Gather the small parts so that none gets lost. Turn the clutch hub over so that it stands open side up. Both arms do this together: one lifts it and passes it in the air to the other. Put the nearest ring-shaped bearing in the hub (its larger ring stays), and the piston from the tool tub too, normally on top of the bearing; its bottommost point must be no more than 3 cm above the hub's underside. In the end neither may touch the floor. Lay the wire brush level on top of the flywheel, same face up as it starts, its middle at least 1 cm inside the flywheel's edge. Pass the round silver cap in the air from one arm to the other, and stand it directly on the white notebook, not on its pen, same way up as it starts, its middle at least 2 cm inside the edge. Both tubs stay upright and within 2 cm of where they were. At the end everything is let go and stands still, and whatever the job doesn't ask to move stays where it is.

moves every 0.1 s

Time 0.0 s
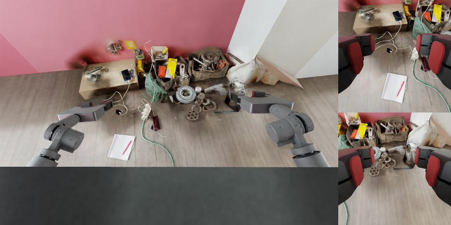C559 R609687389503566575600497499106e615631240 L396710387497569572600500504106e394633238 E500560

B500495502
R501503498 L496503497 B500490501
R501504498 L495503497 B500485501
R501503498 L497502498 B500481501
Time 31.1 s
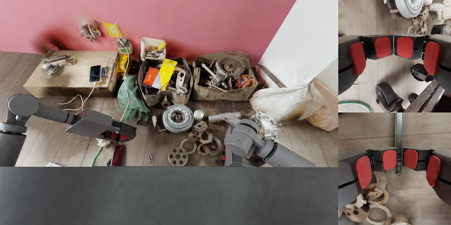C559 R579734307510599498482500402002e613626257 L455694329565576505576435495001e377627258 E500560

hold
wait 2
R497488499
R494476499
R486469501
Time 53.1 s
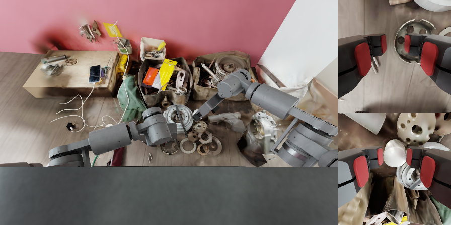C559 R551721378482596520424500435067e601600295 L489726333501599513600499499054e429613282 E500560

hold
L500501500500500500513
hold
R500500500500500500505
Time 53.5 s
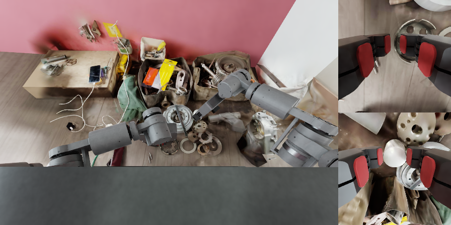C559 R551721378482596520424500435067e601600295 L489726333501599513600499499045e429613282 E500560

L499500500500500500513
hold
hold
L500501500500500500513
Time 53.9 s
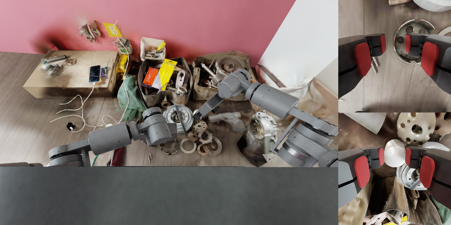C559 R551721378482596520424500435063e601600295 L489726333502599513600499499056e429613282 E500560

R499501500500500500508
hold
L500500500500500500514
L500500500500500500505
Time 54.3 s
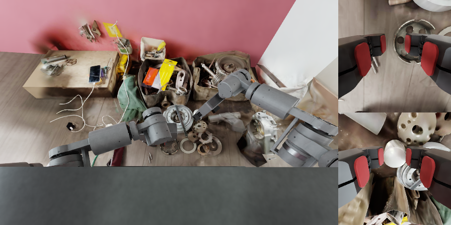C559 R551721378483596520424500435063e601600295 L489726333502599513600499499056e429613282 E500560

hold
R501500500500500500507 L500500500500500500512
L500501500500500500508
hold
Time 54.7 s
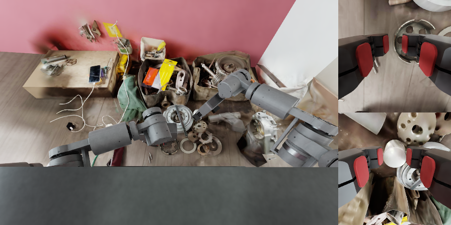C559 R551721378483596520424500435064e601600295 L489726333502599513600499499044e429613282 E500560

L500500500500500500510
L500500500500500500510
hold
L500500500500500500509
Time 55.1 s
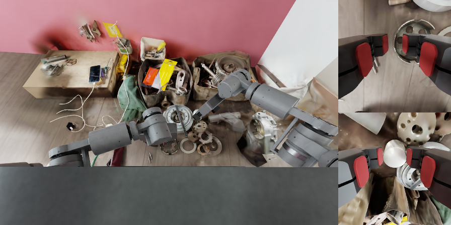C559 R551721378483596520424500435067e601600295 L489726333502599513600498499043e429613282 E500560

L500500500500500500512
hold
L500501500500500500507
R500501500500500500505 L500500500500500500513
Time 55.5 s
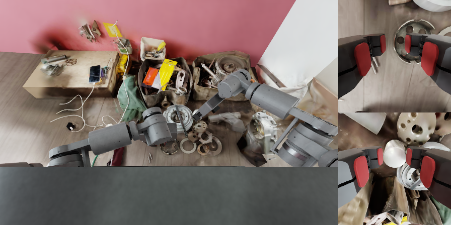C559 R551721378483596520424500435067e601600295 L489726333502599513600499499054e429613282 E500560

L500500500
hold
L500501500500500500510
hold
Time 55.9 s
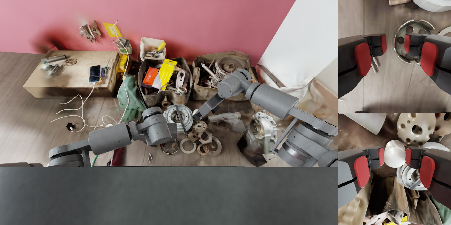C559 R551721378483596520424500435065e601600295 L489726333502599513600498499044e429613282 E500560

R499500500500500500505
L500500500500500500515
L500500500500500500506
hold
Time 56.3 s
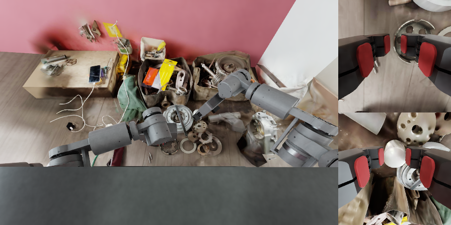C559 R551721378483596520424500435062e601600295 L489726333502599513600499499044e429613282 E500560

L500501500500500500515
R500500500500500500505
hold
L500500500500500500510
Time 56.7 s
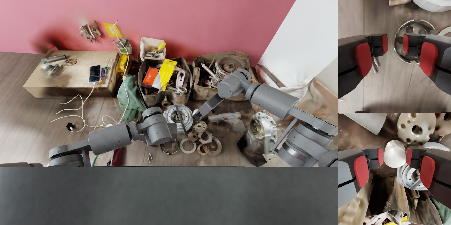C559 R551721378483596520424500435064e601600295 L489726333502599513600499499051e429613282 E500560

L500500500500500500510
hold
L500500500500500500508
L500500500500500500512
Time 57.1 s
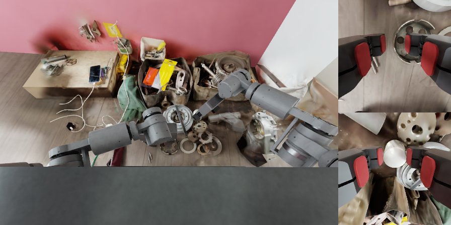C559 R551721378483596520424500435067e601600295 L489726333502599513600499499050e429613282 E500560

hold
L500501500500500500508
L500501500500500500514
hold
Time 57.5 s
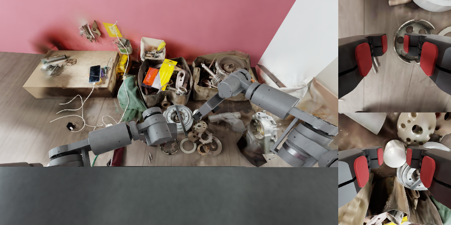C559 R551721378483596520424500435066e601600295 L489726333502599513600499499050e429613282 E500560

L500500500500500500506
L500500500500500500518
hold
hold
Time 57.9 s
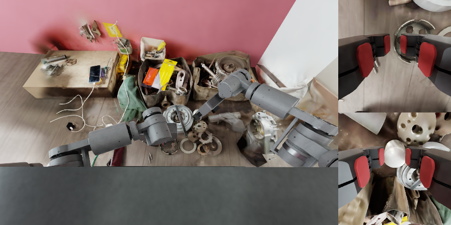C559 R551721378483596520424500435060e601600295 L489726333502599513600499499034e429613282 E500560

R501501500500500500507 L500501500500500500514
L500500500500500500506
hold
L500501500500500500513
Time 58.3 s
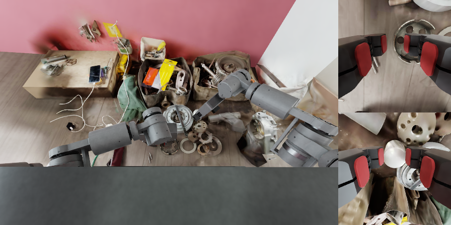C559 R551721378483596520424500435061e601600295 L489726333502599513600499499051e429613282 E500560

L500501500500500500508
R500500500500500500508
L500500501500500500510
L500500500500500500511
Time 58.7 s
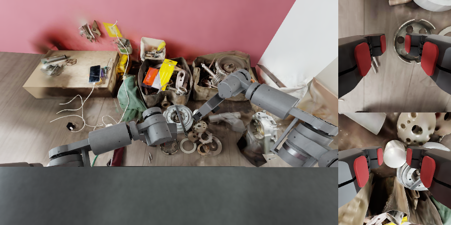C559 R551721378483596520424500435067e601600295 L489726332502599513600499499056e429613282 E500560

hold
L500501500500500500508
L500501501500500500512
hold
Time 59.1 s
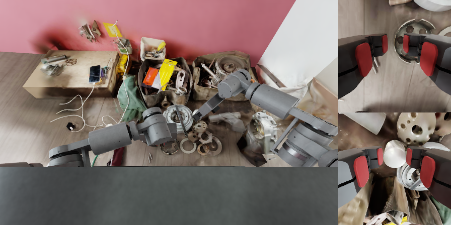C559 R551721378483596520424500435067e601600295 L489726333502599513600499499043e429613282 E500560

L500500500500500500506
L500500500500500500517
hold
hold
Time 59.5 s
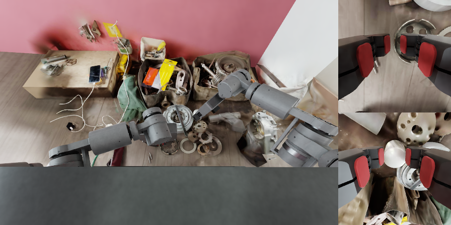C559 R551721378483596520424500435064e601600295 L489726333501599513600499499045e429613282 E500560

R500500500500500500505 L500500500500500500510
hold
hold
L500501500500500500514
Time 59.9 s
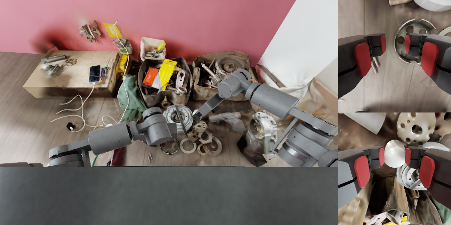C559 R551721378482596520424500435063e601600295 L489726333501599513600499499055e429613282 E500560

R500501500500500500505
hold
L500500500500500500514
L500500500500500500509
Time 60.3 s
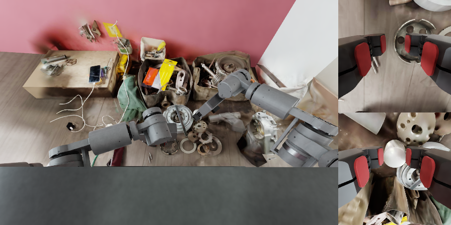C559 R551721378482596520424500435061e601600295 L489726333501599513600499499048e429613282 E500560

hold
R499500501500500500509 L500499500500500500506
R499501501500500500505 L500497500500500500505
L500497500
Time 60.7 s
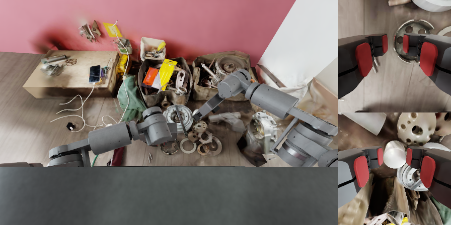C559 R551722378483596520424500435065e601600296 L489726333502599513600498499036e429613282 E500560

R499500501 L500497500
R499500501 L500497500500500500519e503502495
R499501501500500500488 L500497500500500500513e503503495
R499501501500500500484 L500497500500500500520
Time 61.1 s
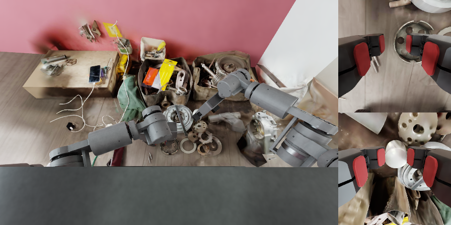C559 R551721378483596520424500435052e600599296 L489724333502599513600499498056e430614281 E500560

R499501501500500500510 L500497500
L500497500500500500510
L500497500500500500511
R500501499500500500471 L500497500500500500522
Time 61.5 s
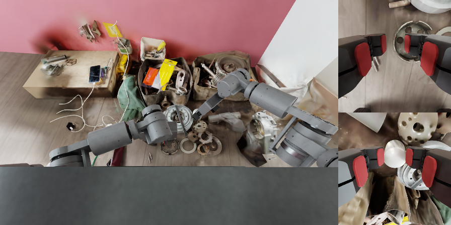C559 R551721379483596521424500435048e600599296 L489723333502599513600498498067e430614281 E500560

R500502499500500500471 L500497500500500500534
R500502500500500500484 L500497500500500500506
R500501500500500500507 L500496500500500500508
R500500501500500500508 L500496500
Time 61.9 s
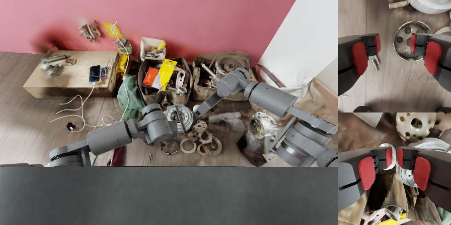C559 R549720380482596521425500434025e600599296 L489721333502599513600498498082e430614281 E500560

R500500500 L500500500500500500505
R500500500500500500505 L500500500500500500511
R504500496499500499515
R502496499 L500500500500500500505
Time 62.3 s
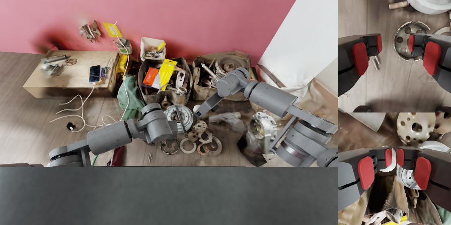C559 R550720378483597520425500434017e600599296 L489721333502599513600499498082e430614281 E500560

R501499499 L500500500500500500514
R500500500500500500510
R500500500500500500506 L500501500500500500505
L500501500500500500516
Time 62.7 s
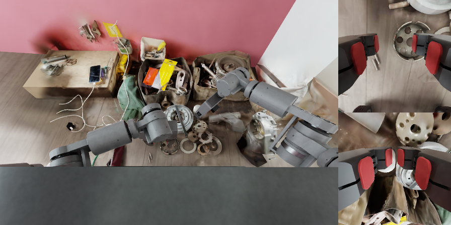C559 R550720378483597519425500434015e600599296 L489721333502599513600498498088e430614281 E500560

hold
R500500500500500501513
L500500500500500500517
hold
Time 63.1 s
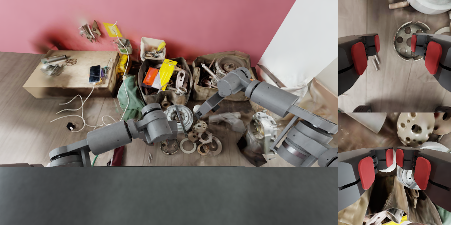C559 R551720378483597519424500434014e600599296 L489721333502599513600498498086e430614281 E500560

R500501500500500500506
R500501500500500500508 L500501500500500500516
hold
hold
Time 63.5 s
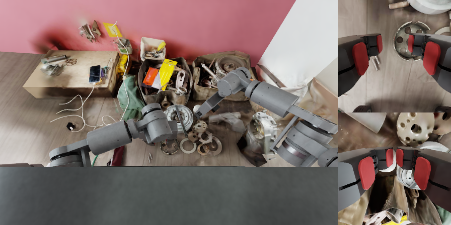C559 R551720378483597519425500434017e600599296 L489721333502599513600498498081e430614281 E500560

R500500500500500500505 L499500500500500500511
R500500500500500500509
hold
L500500500500500500513
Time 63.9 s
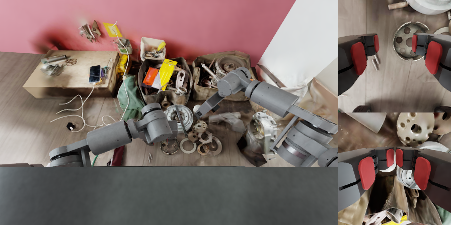C559 R551720378483597519425500434012e600599296 L489721333502599513600498498090e430614281 E500560

R500500500500500500508
R500501500500500500509
L500501500500500500513
hold
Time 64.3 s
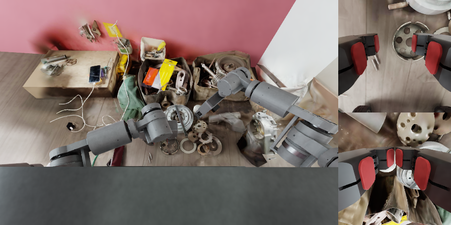C559 R551720378483597519425500434010e600599296 L490720333502599513600498498089e430614281 E500560

R500500500500500500516
L500500500500500500512
L500500500500500500507
R500501500500500500509
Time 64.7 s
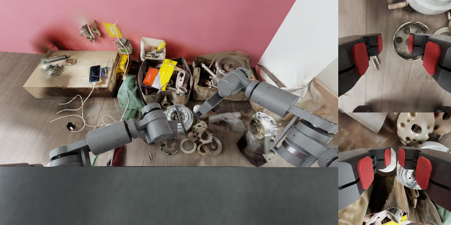C559 R551720378483597519425500434028e600599296 L490720333502599513600498498080e430614281 E500560

L500501500500500500513
L500501500500500500506
hold
R500500500500500500511 L500500500500500500510
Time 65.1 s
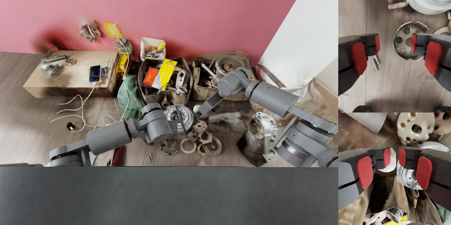C559 R551720378483597519424500434028e600599296 L490720333502599513600498498088e430614281 E500560

R500500500500500500505 L500500500500500500508
hold
L501500500500500500509
R500501500500500500513 L500500500500500500510
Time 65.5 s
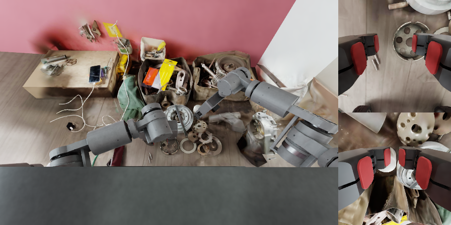C559 R551720378483597519424500434028e600599296 L489720333502599513600498498084e430614281 E500560

hold
L500501500500500500508
R500500500500500500508 L501501500500500500510
R500500500500500500507
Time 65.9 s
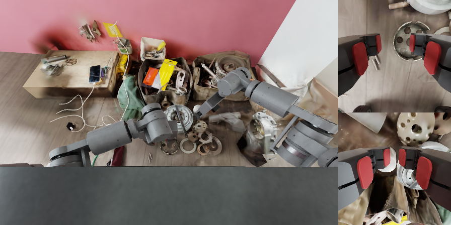C559 R551720378483597519424500434026e600599296 L489721333502599513600498498079e430614281 E500560

L500500500500500500508
L500500500500500500511
R500500500500500500514
L500500500500500500506
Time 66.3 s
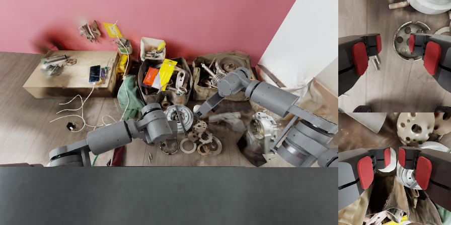C559 R551720378483597519424500434029e600599296 L489721333502599513600498498076e430614281 E500560

L500501500500500500512
R500501500500500500505 L500501500
R500500500500500500514 L500500500500500500505
L499500500500500500513
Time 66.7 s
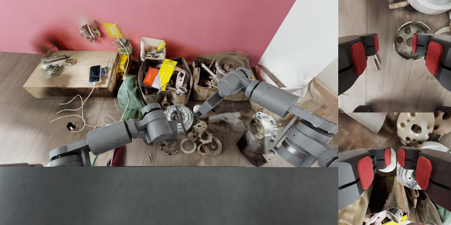C559 R551720378483597519424500434025e600599296 L489721333502599513600498498091e430614281 E500560

hold
R500501500500500500511
L501501500500500500515
L501500500
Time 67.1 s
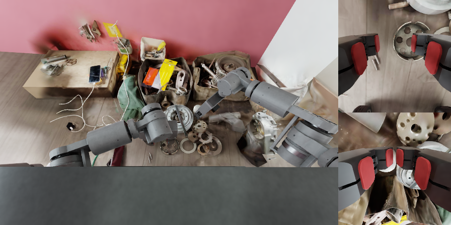C559 R550720378483597519425500434018e600599296 L489721333502599513600498498079e430614281 E500560

R500500500500500500506
R500500500500500500509 L500501500500500500516
hold
hold
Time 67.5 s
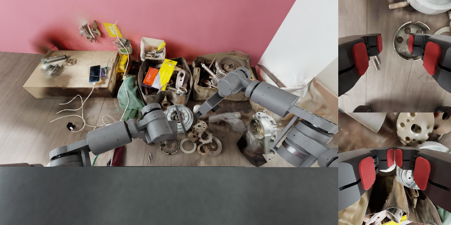C559 R551720378483597519425500434020e600599296 L489721333502599513600498498081e430614281 E500560

R500501500500500499517 L499500500500500500512
hold
hold
R500500500500500501505 L500501499500500500512
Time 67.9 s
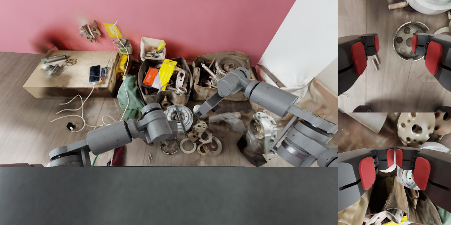C559 R551720378483597519425500434021e600599296 L489720333502599513600498498089e430614281 E500560

R500500500500500500511 L500501499500500500505
hold
L501500501500500500513
R500501500500500501509
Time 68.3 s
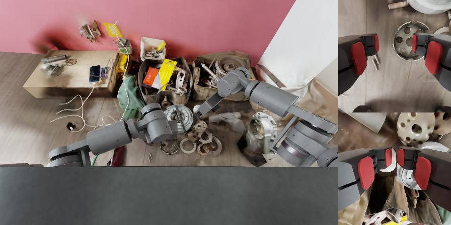C559 R551720378483597519425500434025e600599296 L489721333502599513600498498083e430614281 E500560

R500501500500500500508
L500500500500500500511
L500500500500500500508
R500500500500500501513
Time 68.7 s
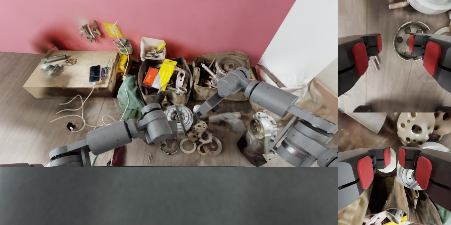C559 R551720378483597519425500434029e600599296 L489721333502599513600498498081e430614281 E500560

L500501500500500500511
L500500500500500500505
hold
R500500500500500500514 L500501500500500500510
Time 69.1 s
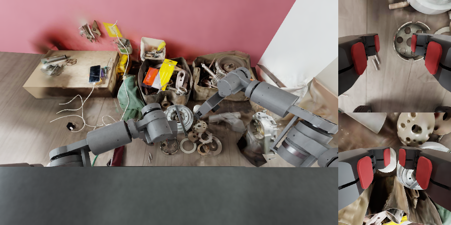C559 R551720378483597519424500434029e600599296 L489721333502599513600498498086e430614281 E500560

L500501500500500500505
hold
R500500500500500500512 L500500500500500500511
L500500500500500500509
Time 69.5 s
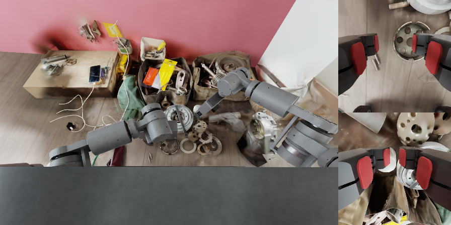C559 R551720378483597519425500434022e600599296 L489721333502599513600498498083e430614281 E500560

hold
R500501500500500500506 L500500500500500500511
R499501500500500500509 L500501500500500500510
hold
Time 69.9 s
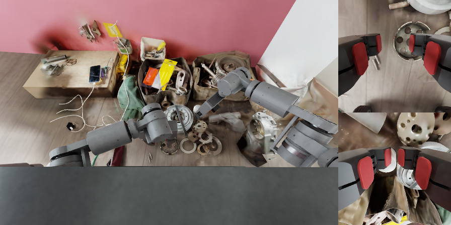C559 R551720378483597519424500434018e600599296 L489721333502599513600498498080e430614281 E500560

L500500500500500500509
R501500500500500500513 L500500500500500500509
hold
L500500500500500500508
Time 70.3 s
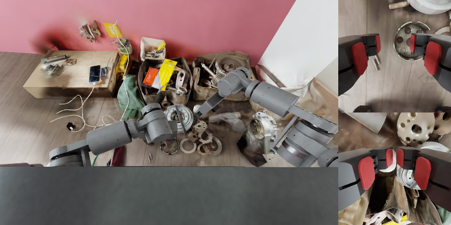C559 R551720378483597519424500434014e601599296 L489721333502599513600498498086e430614281 E500560

L500500500500500500510
R499501500500500500515
R500492500501500500510 L500492500500500500521
R500483501501499500514 L500483500500500500524
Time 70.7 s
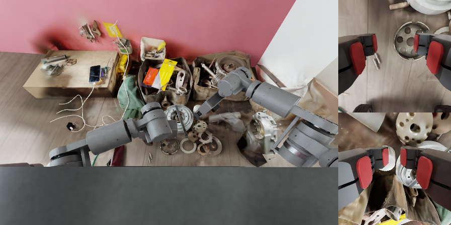C559 R550719378483596520425500434037e602599296 L489720332502599513600499498099e430614281 E500560

R505485507504494505532 L500482501500500500511
R507490513508489509539 L499486500500500500516
R508494514509488510533 L500493500
R510498513509489510523 L500498500
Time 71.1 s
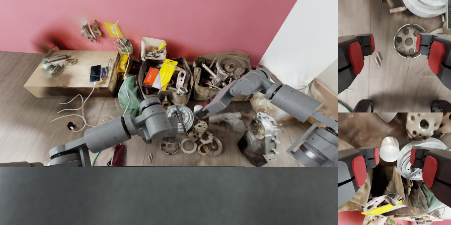C559 R553713383468591526436500423092e616602292 L489713333502599513600498498106e430613282 E500560

R507498510507492508519
R505499507505495506510
R502500503502497503500
hold
